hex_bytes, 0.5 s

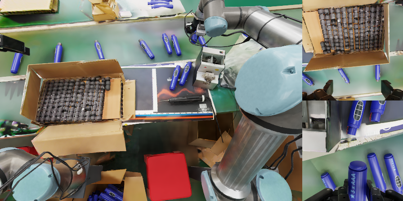R 247 597 663, 4 96 28, -98 -1 18, 34. L -426 345 317, -1 89 45, -100 -2 2, 87. Camera 758, 0 92 40, 100 0 0

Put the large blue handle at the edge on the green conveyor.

844824C34826809823FFF80080080080080080001B
